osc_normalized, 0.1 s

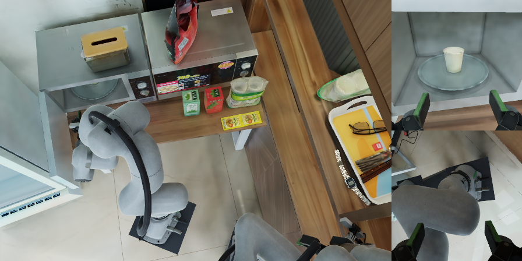R 18 -332 447, 3 35 -94, -24 -91 -35, 86. L 288 691 154, 91 41 -12, 42 -91 6, 85. Camera -111 11 1589, 32 12 -94, 35 -94 0

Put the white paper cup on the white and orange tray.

[0.000, 0.000, 0.000, 0.000, 0.000, 0.000, -1.00, 0.007, 0.000, -0.008, 0.019, -0.014, -0.017, -1.00]
